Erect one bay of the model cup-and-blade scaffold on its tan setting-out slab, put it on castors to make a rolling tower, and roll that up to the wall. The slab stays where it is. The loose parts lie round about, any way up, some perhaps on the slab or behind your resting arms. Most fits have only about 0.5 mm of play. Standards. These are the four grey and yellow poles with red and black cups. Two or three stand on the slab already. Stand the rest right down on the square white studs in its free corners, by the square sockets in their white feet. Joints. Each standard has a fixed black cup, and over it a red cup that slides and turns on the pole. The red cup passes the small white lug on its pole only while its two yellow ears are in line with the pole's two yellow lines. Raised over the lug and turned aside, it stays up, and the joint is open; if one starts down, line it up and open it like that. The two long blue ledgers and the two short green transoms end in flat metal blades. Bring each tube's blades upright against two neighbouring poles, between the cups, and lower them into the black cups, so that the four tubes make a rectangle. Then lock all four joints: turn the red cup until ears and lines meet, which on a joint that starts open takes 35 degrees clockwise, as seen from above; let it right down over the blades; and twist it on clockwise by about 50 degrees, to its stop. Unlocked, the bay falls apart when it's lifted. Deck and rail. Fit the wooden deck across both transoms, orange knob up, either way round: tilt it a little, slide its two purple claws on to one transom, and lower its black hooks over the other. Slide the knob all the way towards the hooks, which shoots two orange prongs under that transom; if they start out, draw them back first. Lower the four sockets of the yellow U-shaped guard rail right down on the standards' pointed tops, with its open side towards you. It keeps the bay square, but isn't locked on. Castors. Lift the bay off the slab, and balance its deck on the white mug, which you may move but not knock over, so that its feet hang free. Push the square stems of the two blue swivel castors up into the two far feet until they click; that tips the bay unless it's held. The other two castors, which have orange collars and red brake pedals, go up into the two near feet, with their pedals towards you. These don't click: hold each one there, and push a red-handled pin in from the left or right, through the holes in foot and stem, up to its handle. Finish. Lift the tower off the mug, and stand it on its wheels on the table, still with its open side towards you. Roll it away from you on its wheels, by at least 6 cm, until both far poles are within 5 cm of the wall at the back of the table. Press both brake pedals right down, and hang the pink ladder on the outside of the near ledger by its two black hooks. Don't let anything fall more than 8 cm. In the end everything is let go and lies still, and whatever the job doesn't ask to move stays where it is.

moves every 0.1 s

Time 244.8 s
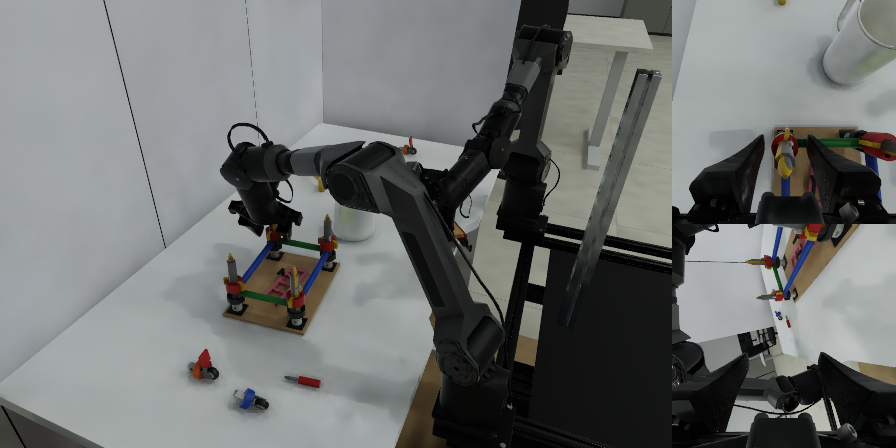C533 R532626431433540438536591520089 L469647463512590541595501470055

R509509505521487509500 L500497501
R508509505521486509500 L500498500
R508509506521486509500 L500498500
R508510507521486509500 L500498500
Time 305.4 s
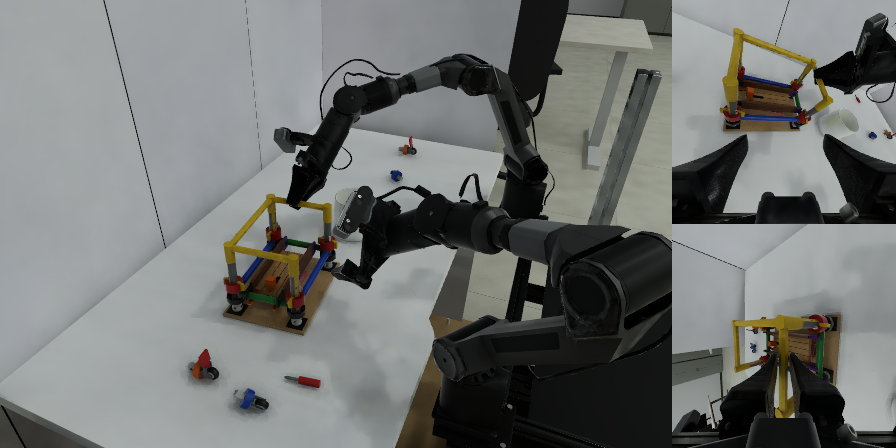C533 R479627457453566442520572566022 L506627424445561556539459583098

R500501500500500500516
hold
hold
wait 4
R507488507
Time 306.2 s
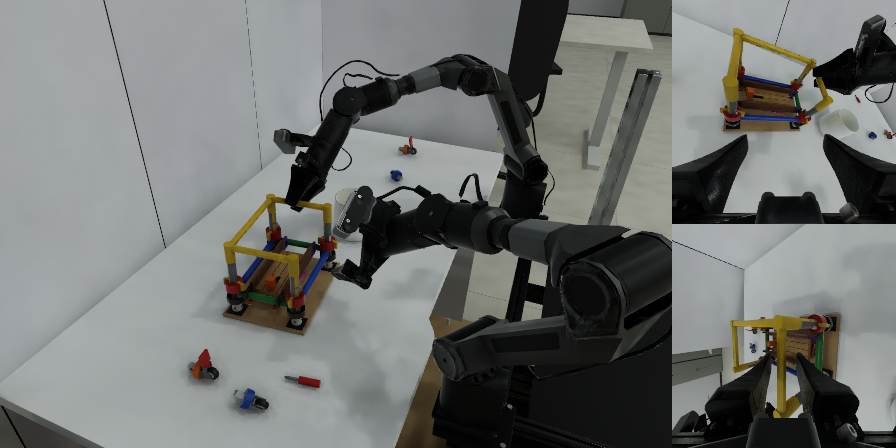C533 R479627458453567442520572566031 L506627424445561556539459583098

R513477515
R519469521503497501500
R523465522506494503500
R526480521511490504540
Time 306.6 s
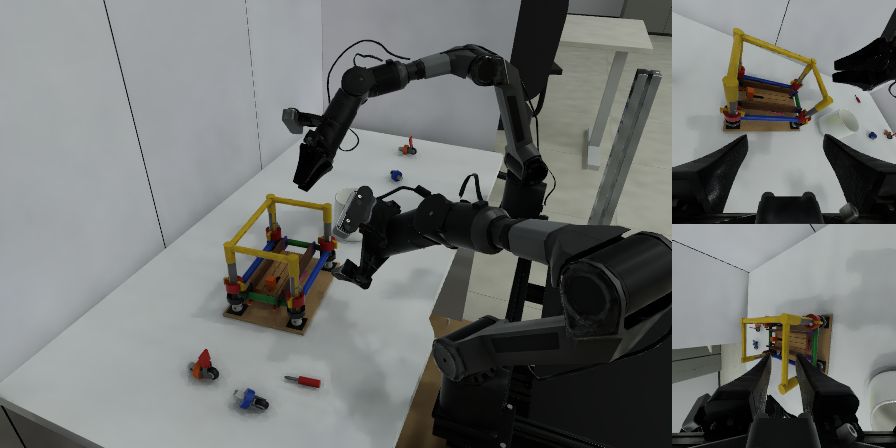C533 R484618464453567442516571569038 L506627424445561556539459583098

R527497520515486505540
R526508520517484506540
R526512520518483507534
R525510521518483507521
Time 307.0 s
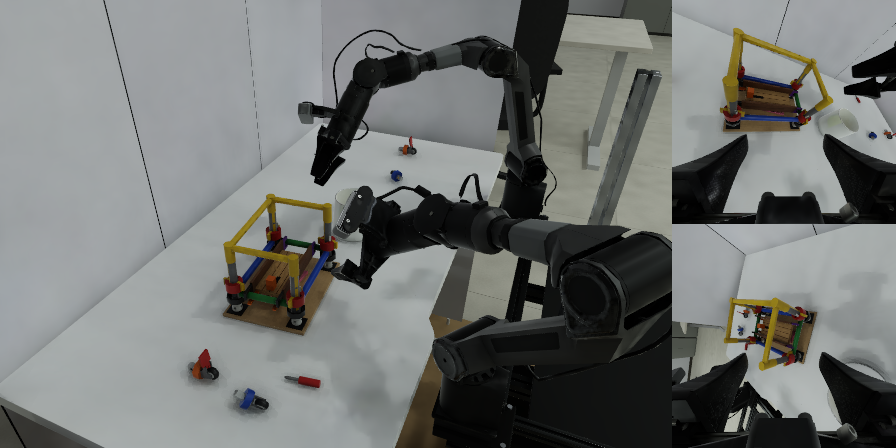C533 R492620471457573447500559581095 L506627424445561556539459583098

R525509520518484508507
R525508520517484508500
R524509520517484507500
R523508521518484508500
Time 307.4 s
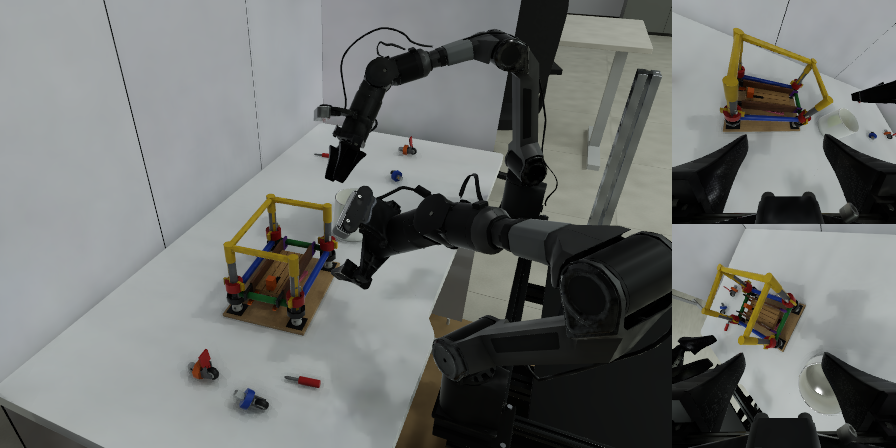C533 R499622476460578452482545588099 L506627424445561556539459583098

R523508522518484508500
R523508522518484508500
R521508522517484509500
R519507520516485508500
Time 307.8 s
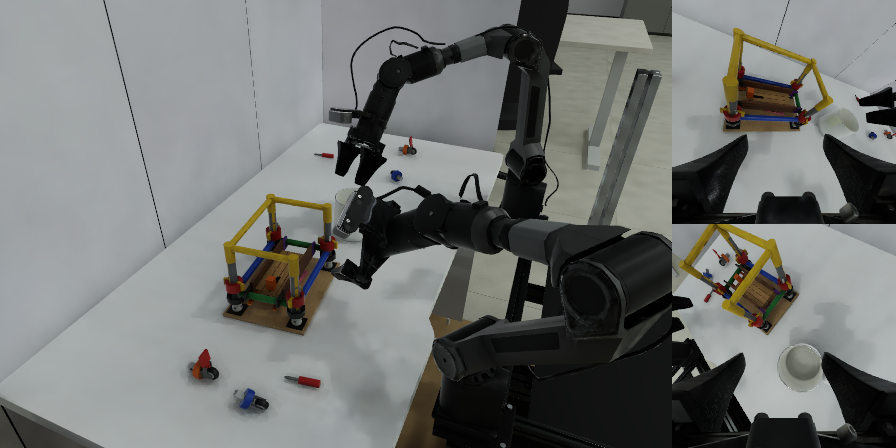C533 R507626483461583459463526589099 L506627424445561556539459583098

R517506518514487507500
R514504515512490506500
R508502510508493505500
R506501509507495504500
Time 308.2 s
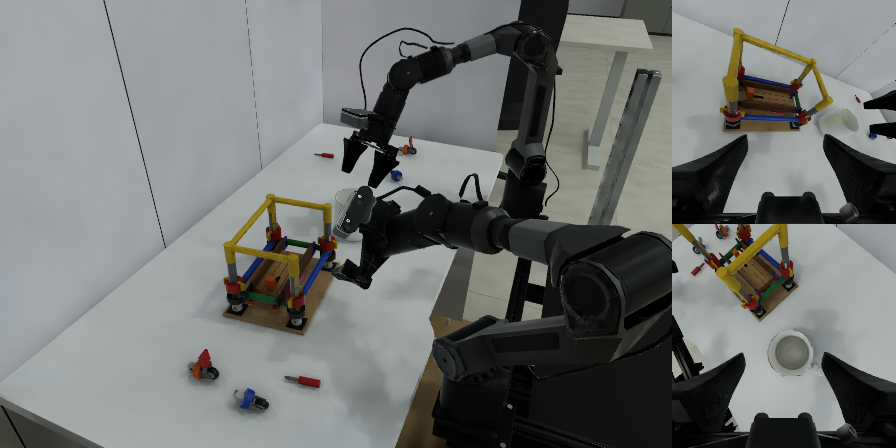C533 R512628488461585465450512586099 L506627424445561556539459583098

R506500508506495503500
R507501508506495503500
R507501508506495503500
R506501508506495503500
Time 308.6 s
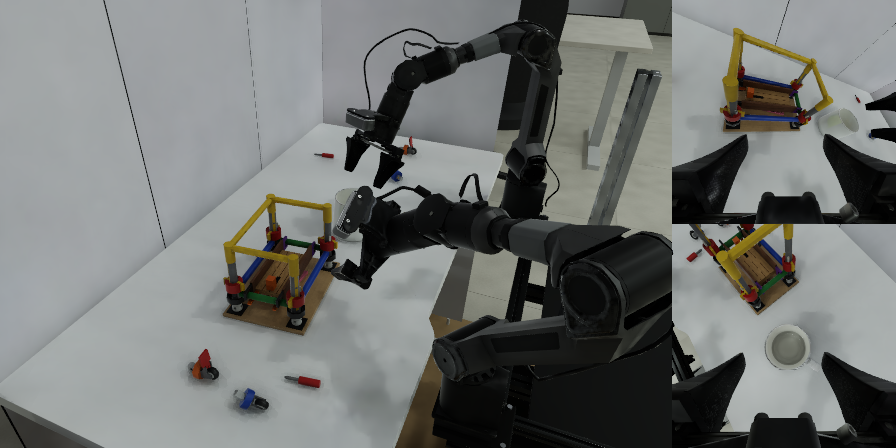C533 R514628489461586467445507583099 L506627424445561556539459583098

R506501508506496503500
R505500507505497503500
R503499505504498502500
R501499503
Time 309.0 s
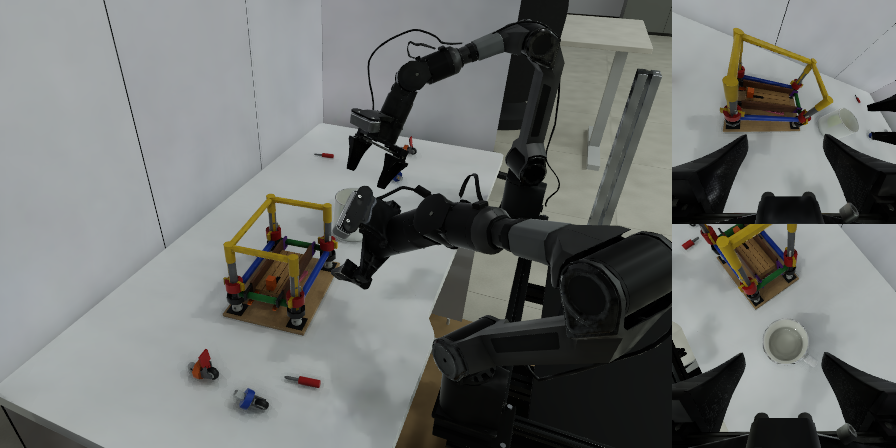C533 R515629491460586470442502581099 L506627424445561556539459583098

R500498502
R500498502
R500498501
hold
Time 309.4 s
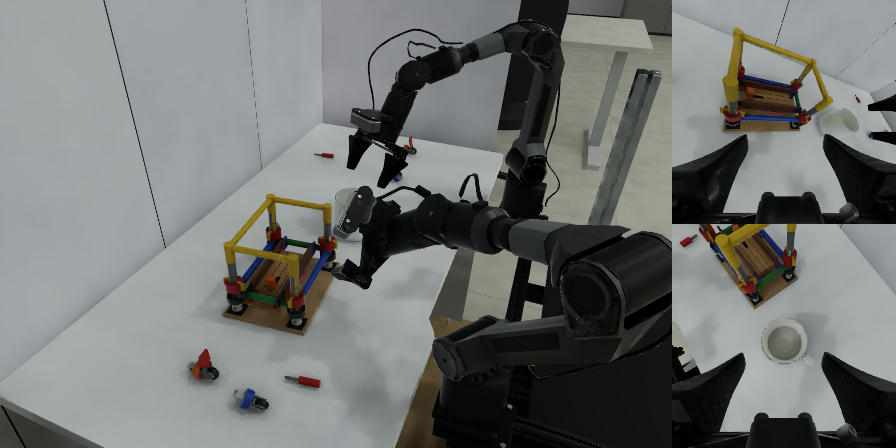C533 R515629492460587470442501581099 L506627424445561556539459583098

hold
hold
hold
hold
R493512495499494500500
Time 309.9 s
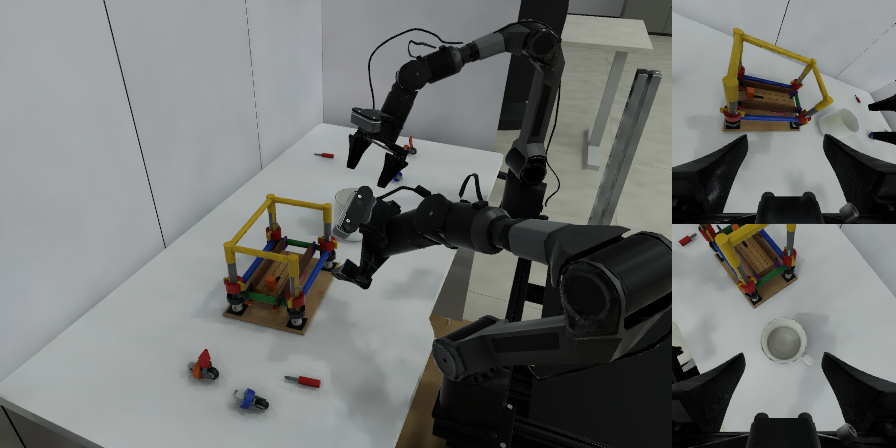C533 R515629492460587471441500581099 L506627424445561556539459583098

R487524491500488500500
R484530488500487500500
R485529488499490500500
R487523490499495500500
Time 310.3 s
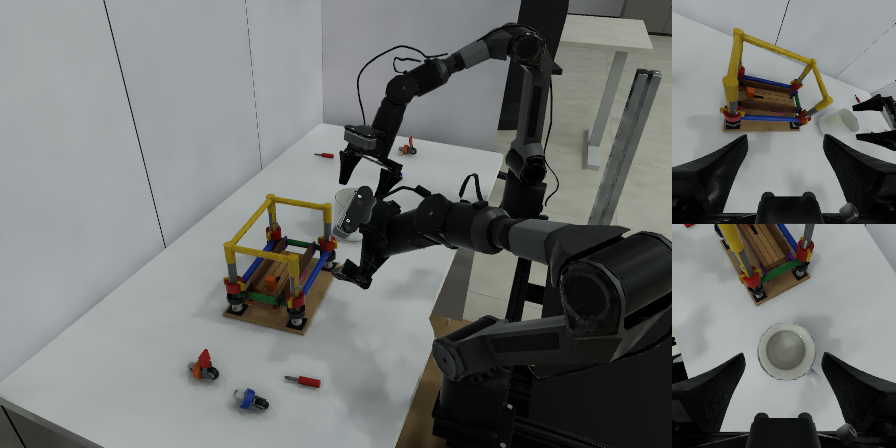C533 R512637489464587466432500573099 L506627424445561556539459583098

R488519491
R492513494
R495507495
R497503496
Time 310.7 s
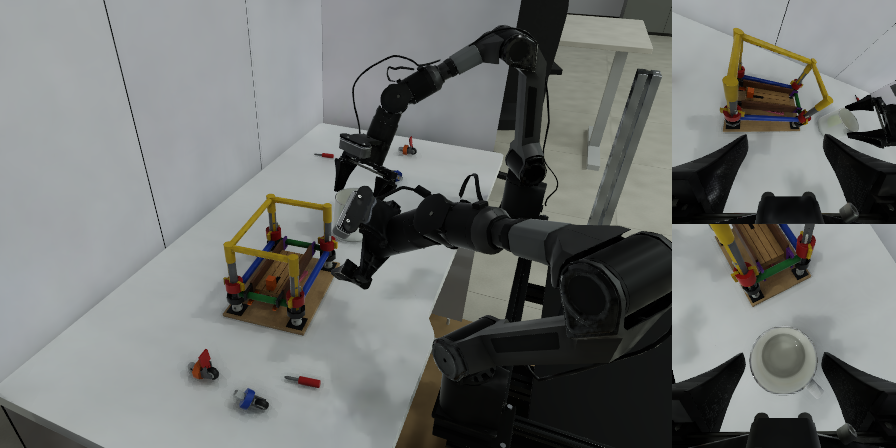C533 R510641488463587466431500573099 L506627424445561556539459583098

R498503496
R499503496499499500460
R499503496499499500460
R499502497499499500460
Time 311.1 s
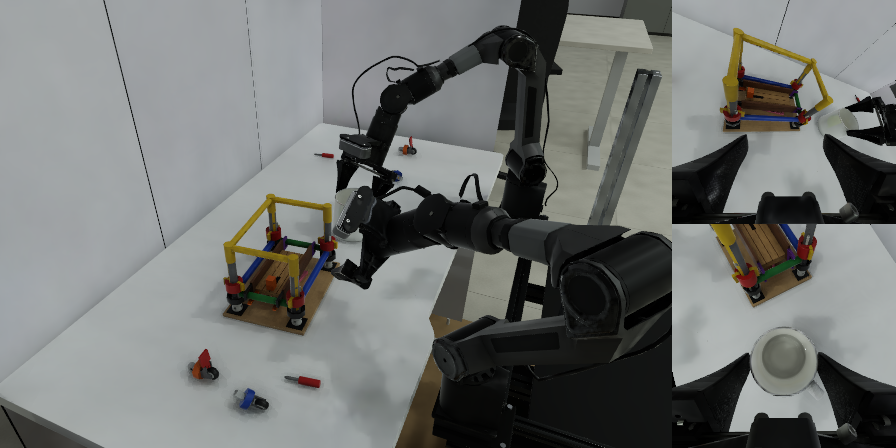C533 R509641487463586465431500572084 L506627424445561556539459583098

R499502498499500499460
R499502498500500499460
hold
R502491501
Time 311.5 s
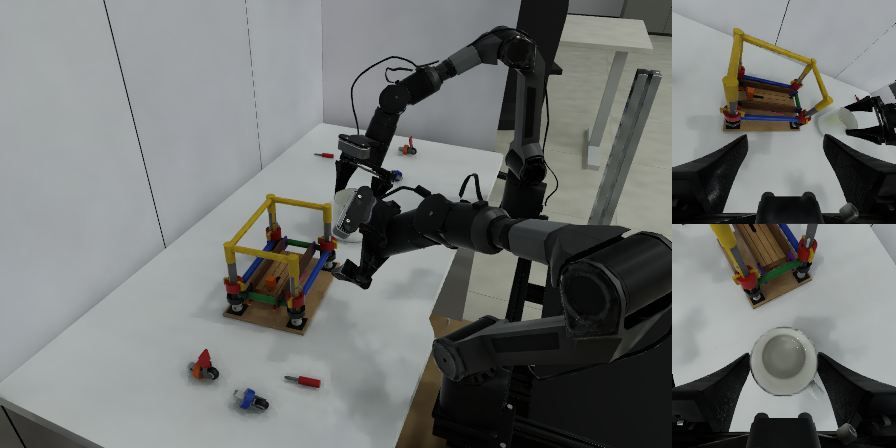C533 R509641487463586465430500572084 L506627424445561556539459583098

R503479503
R505470504
R504461505
R500464505500502504490
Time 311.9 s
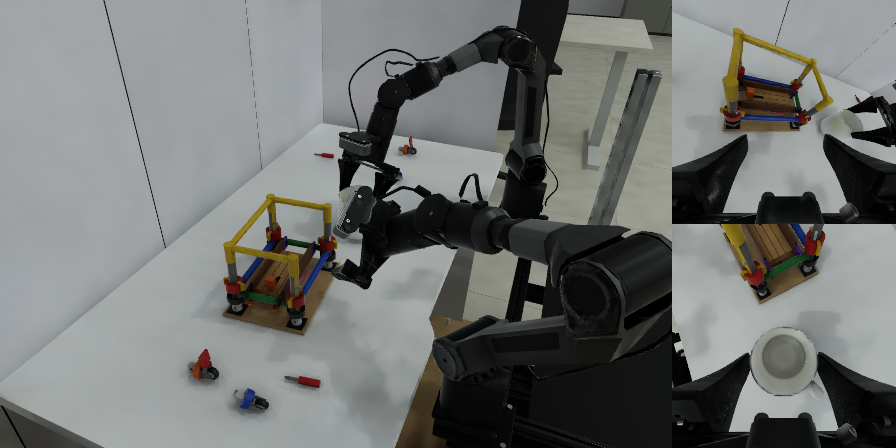C533 R512639487470589465429504571084 L506627424445561556539459583098

R496469504500502506490
R495476504499502506490
R496479504499501505490
R496480503500501505490
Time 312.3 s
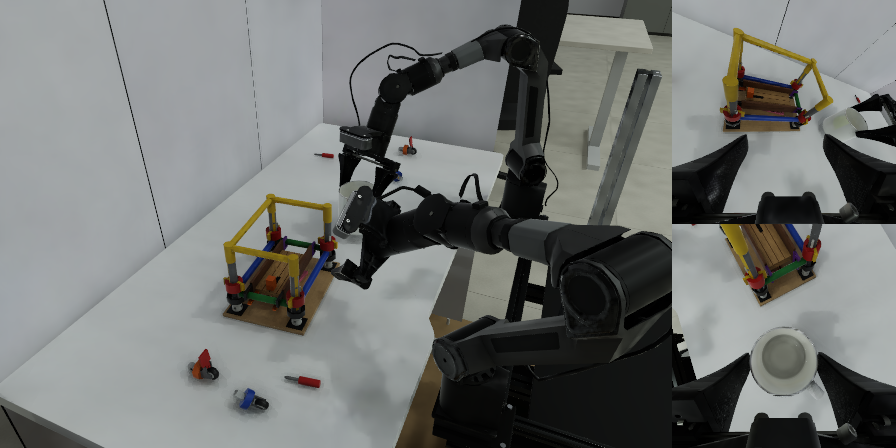C533 R512636487469588465430504571084 L506627424445561556539459583098

R496480503499501506490
R495482503500501505490
R496488503500501504490
R498495502
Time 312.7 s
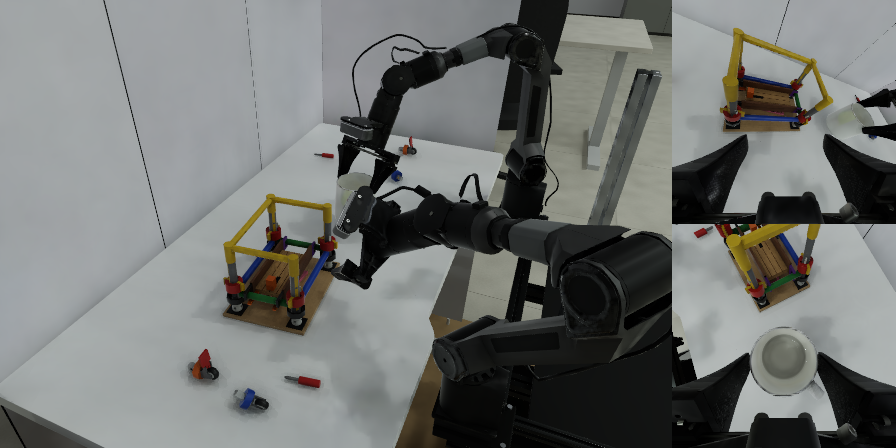C533 R510631488465587465430501571084 L506627424445561556539459583098

hold
hold
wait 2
R487505508500507500490
R476507515500513500490
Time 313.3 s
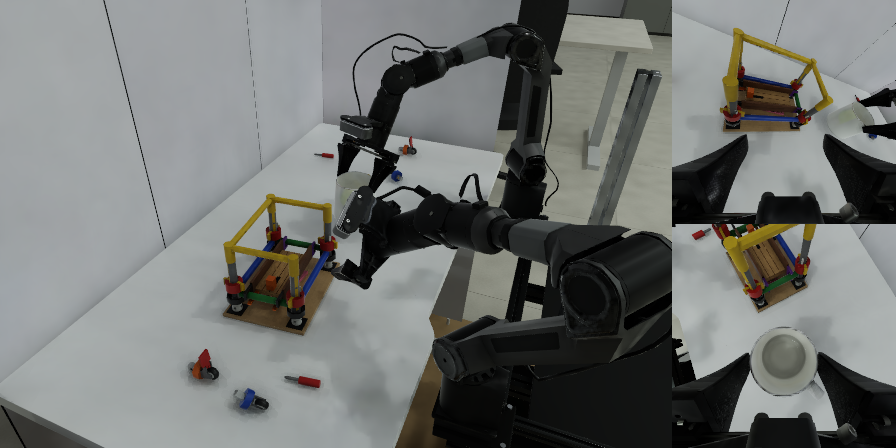C533 R509631489464587466433501574084 L506627424445561556539459583098

R474507515500513500490
R475511515500512500490
R478513512500510500490
R481514510500509500490
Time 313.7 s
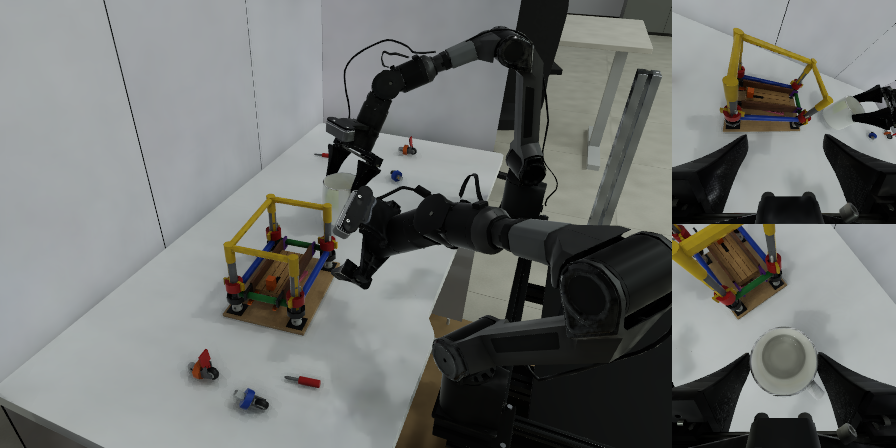C533 R502635493460587471443501582084 L506627424445561556539459583098

R484511508500507500490
R489510505500504501490
R493510502
R495511501
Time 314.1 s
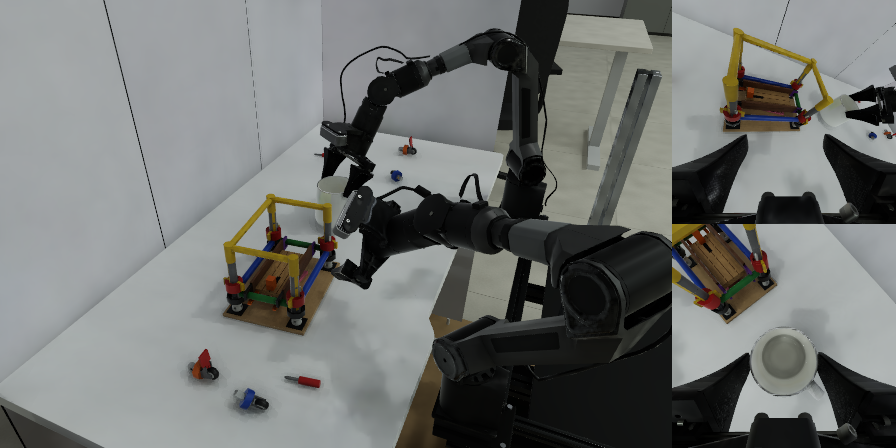C533 R499638495458587473447500585084 L506627424445561556539459583098

R497513500
R499512499
R499512499
R498512499
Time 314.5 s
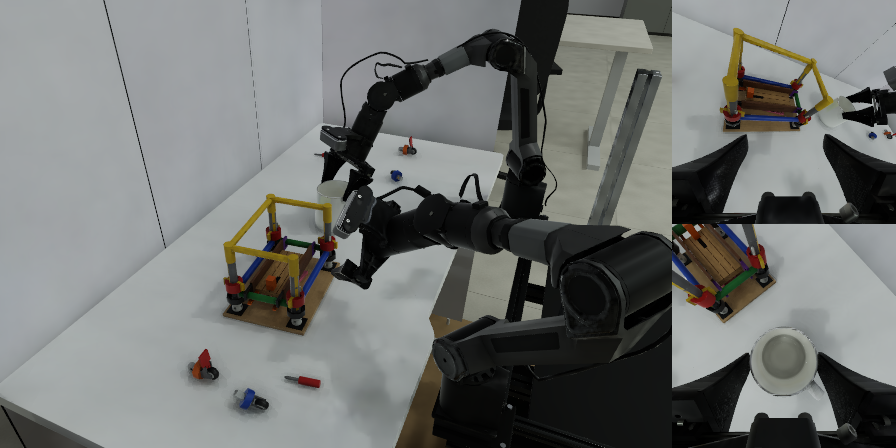C533 R499640495458587473448500585084 L506627424445561556539459583098

R498510499
R498508499
R499506500
R500506500
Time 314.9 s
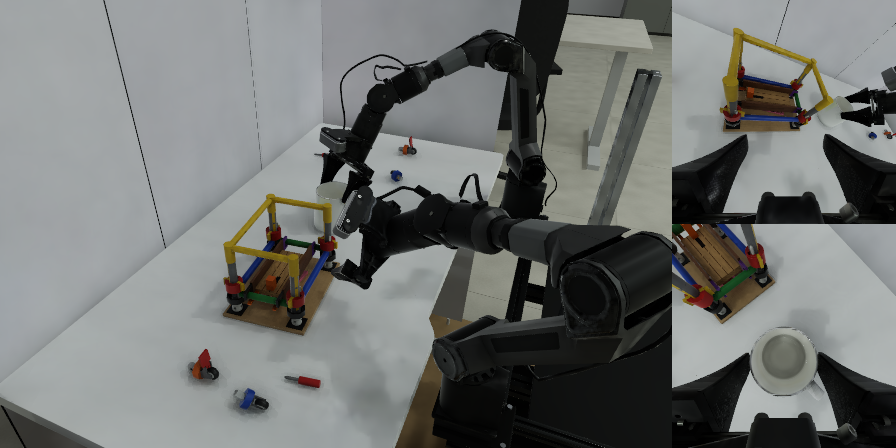C533 R499641495457586473448500585084 L506627424445561556539459583098

R500506499
R500506499
R500506500
R501506500
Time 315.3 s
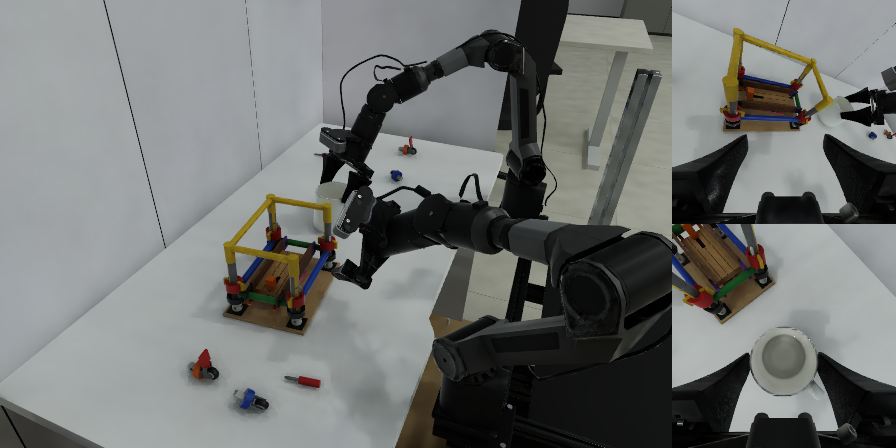C533 R499641495457586473447500585084 L506627424445561556539459583098

R501505500
R501505500
R501505500
R501504500
R501504500
R502504500
R502504500
R501503500
R501503500
R501503500
R502503500
R501503500
R501503500
R501502500
R501502500
R501502500
R501502500
R501502500
R501502500
R501502500
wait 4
R501501500500500499517
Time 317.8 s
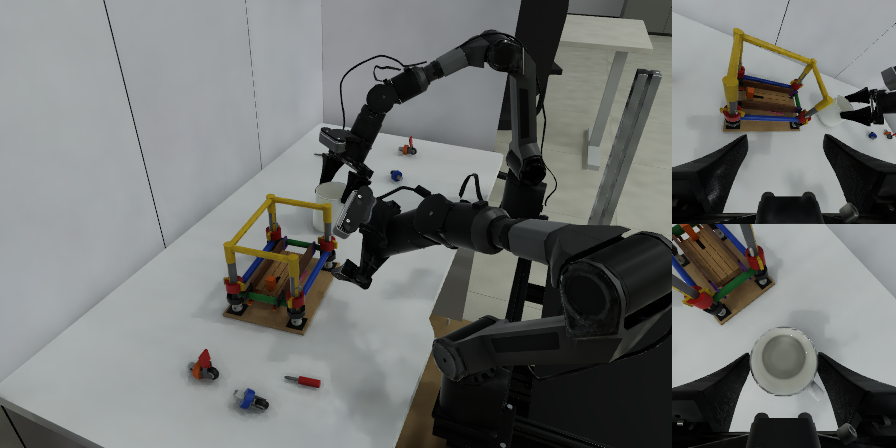C533 R498641495456586473447500585085 L506627424445561556539459583098

R501501500500500499517
R501501500500500499513
R500493500
R499489500
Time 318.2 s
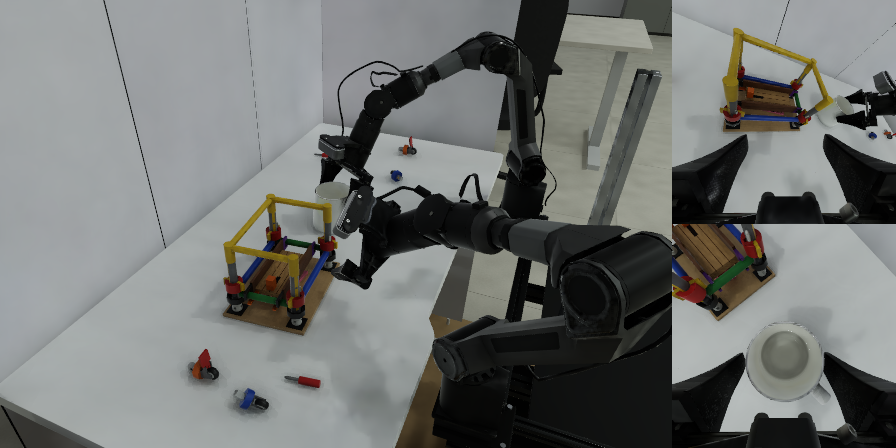C533 R499645495459587473447501585099 L506627424445561556539459583098

R499489500
R504480503
R510472507
R516462511
